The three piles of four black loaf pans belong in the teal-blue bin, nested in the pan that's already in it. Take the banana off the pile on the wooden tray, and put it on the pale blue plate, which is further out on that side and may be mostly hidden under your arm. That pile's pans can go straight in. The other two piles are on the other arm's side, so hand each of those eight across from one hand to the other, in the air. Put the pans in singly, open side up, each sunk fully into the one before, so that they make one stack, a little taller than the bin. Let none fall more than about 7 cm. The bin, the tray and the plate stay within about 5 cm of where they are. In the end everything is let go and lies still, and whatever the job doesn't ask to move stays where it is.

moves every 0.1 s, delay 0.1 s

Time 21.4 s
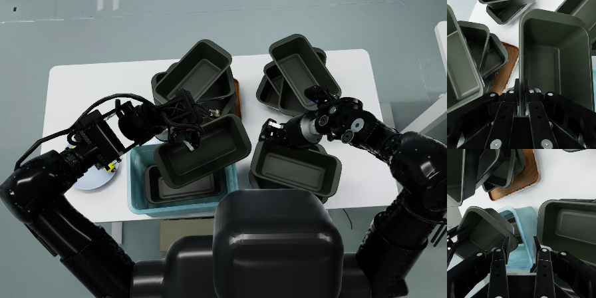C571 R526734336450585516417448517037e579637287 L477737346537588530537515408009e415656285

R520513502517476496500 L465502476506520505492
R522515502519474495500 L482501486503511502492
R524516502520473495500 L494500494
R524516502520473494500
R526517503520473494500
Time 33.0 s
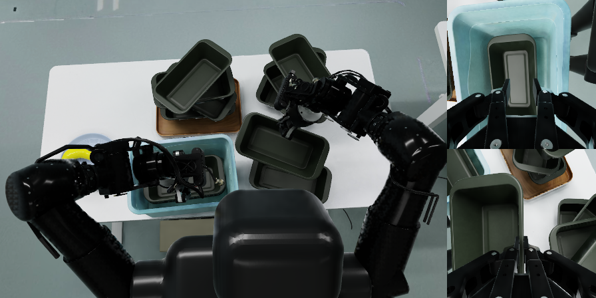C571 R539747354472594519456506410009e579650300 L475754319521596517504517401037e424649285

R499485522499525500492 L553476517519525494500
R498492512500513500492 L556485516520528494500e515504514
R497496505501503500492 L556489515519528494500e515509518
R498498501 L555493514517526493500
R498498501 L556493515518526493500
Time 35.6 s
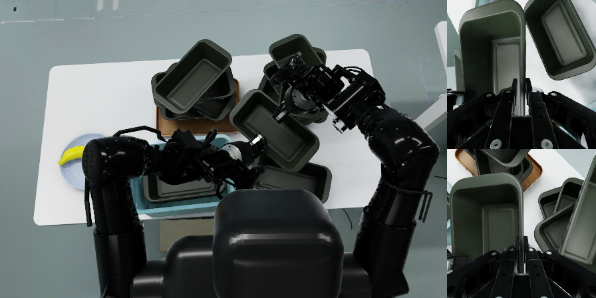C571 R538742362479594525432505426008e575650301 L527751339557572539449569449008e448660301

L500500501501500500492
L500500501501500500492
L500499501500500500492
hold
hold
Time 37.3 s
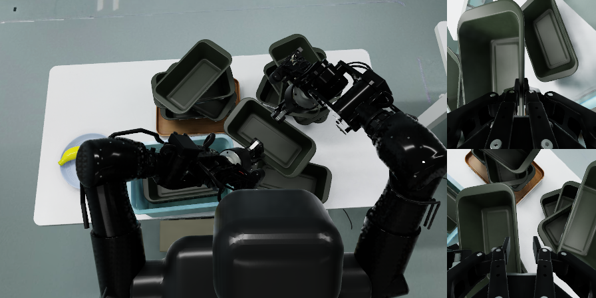C571 R536732357479594525433505426038e577644295 L523749331551578536452561437008e445656298

R526541472500493500500 L451488462485482506492
R530551468500491500500 L443489469487482505492
R530560468497488500500 L437491476487480505492
R527563473496486500500 L435491482487478505492
R524567481494484501500 L438488495486475504492e454500468
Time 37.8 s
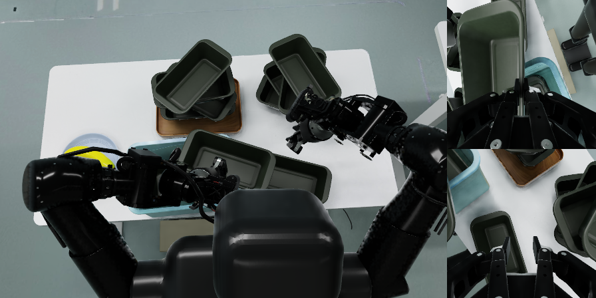C571 R548754344474594523448507415038e587649296 L495746313532591526474535410008e428648286

R521570485492482502500 L441486504485473502492e459505470
R516561493492484502500 L452487513487475500492
R511552497492486501500 L462488516488478500492
R505529500496493500500 L480493512494488500492
R501512498 L493498505499496500492
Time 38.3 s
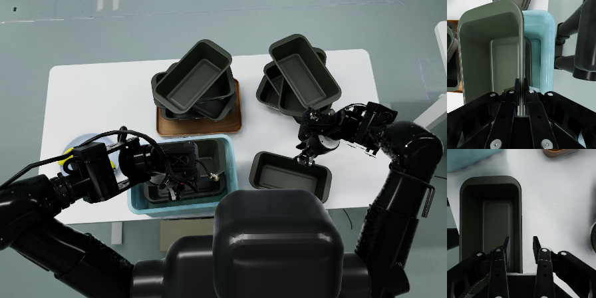C571 R556782341467594505473495404038e588669308 L470741316520597513511511401008e414648275

hold
hold
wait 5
R498516500 L501516501
R496532499 L502531502
R496533496499500500488 L501552497
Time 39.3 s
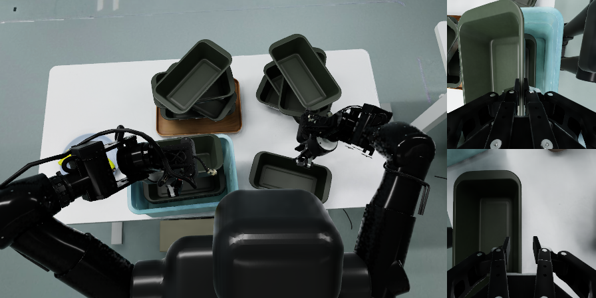C571 R556787341467594504474495404038e587673309 L469744318520597515513513402008e414650277

R496526496499500500488 L501564496
R498513499500500500466 L500563492
R499505499500499500473 L500556492
R500500501500500500486 L500540495
R500500501500500500489 L500528495
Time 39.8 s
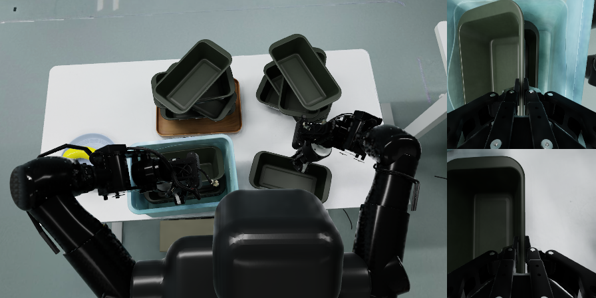C571 R554796340467594503474495404012e585680311 L470770318520597515513512402008e417661291

R500483501500500500489 L501513498500501500530
R500465501500500500489 L500505498500501500530
R497444507502503502490 L500501499500500500524
R492433511503505504492 L500501498500500500506
R484430518505508508492 L500487498
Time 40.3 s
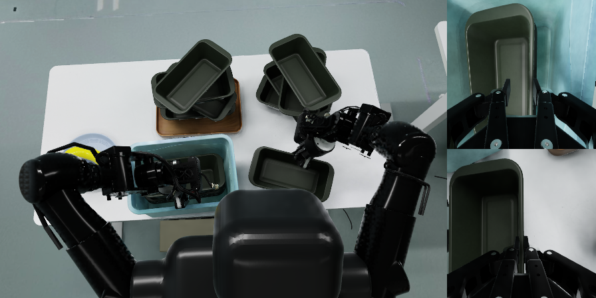C571 R553781341466594504472494404009e587670308 L470775318520597515513512402036e418664293

R478431523507511510492e519467476 L500472498
R478434527507515507492e514471477 L503457503
R480435530507518504492 L505451505502502499500
R486450526504517498492 L519453510506509498500
R491464521501517494492 L531459514509515497500
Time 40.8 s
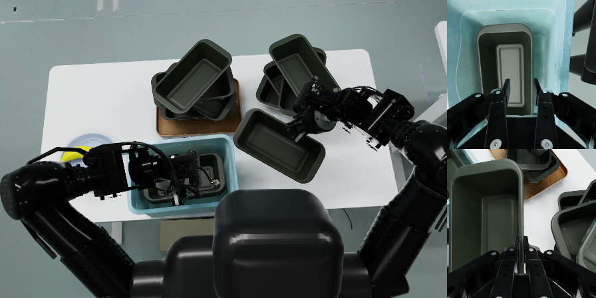C571 R543747353463590524446500416009e590653298 L473756318521597515508513401037e418655287

R497482514498515490492 L545468516512522496500
R500493510496512489492 L554475519514526496500
R500499505497506493492 L558483518514528496500
R498499502 L559488518514528496500e528504520
L559490516514528496500e529507520
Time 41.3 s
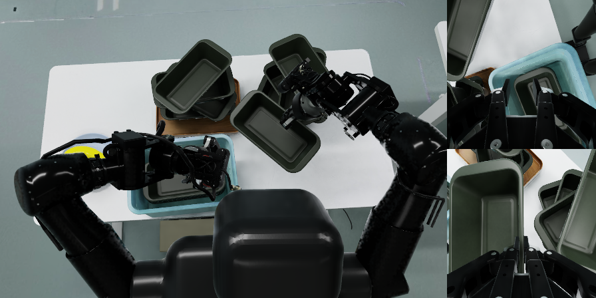C571 R542743357479594525432505426009e582649298 L497744327536590525471536411037e426651288

L558492515513528496500
L548494512510523497500
L538496510508517498500
L520499504504509499500
L507502499501503500500
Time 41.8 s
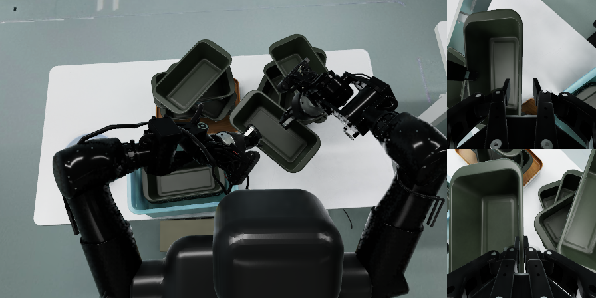C571 R542743357479594525432505426009e582649298 L521739334551582525444554437037e438654296

L501502499
hold
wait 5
L507514505
L514528510501499500500
L514531508500499500489
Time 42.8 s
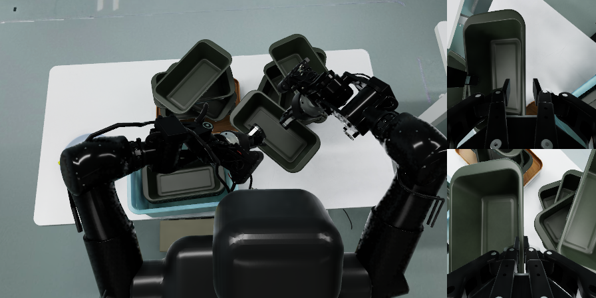C571 R542743357479594525432505426009e582649298 L524742336552582525443555438037e441656298

L511526505499500500489
L506514503500500500466
L502505500500500500472
L500500500500500500485
L500500500500500500492
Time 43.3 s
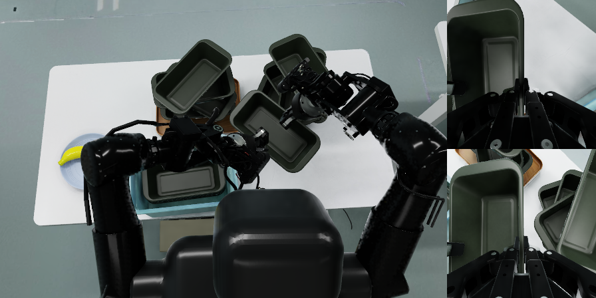C571 R542743357479594525432505426009e582649298 L527750338552582526444555438008e446661302

L500500500500500500492
L500500500500500500492
R500499500500500500530
R500499500500500500530
R500500500500500500524
R501500500500500500506
R500487497
